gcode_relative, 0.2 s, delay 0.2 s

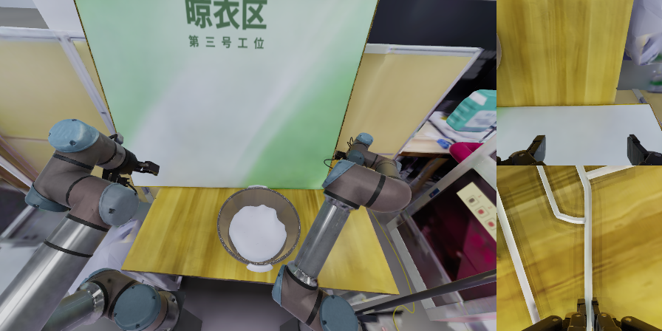R 736 -568 29, 3 8 -100, 91 -41 0, 8. L 370 368 404, 45 0 -89, 0 100 0, 87. Camera -81 -21 942, 69 2 -72, 5 -100 2

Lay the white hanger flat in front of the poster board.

T1 G91 G1 X0.0 Y0.2 Z-0.4 A0.0 B0.0 C0.0 S0.0
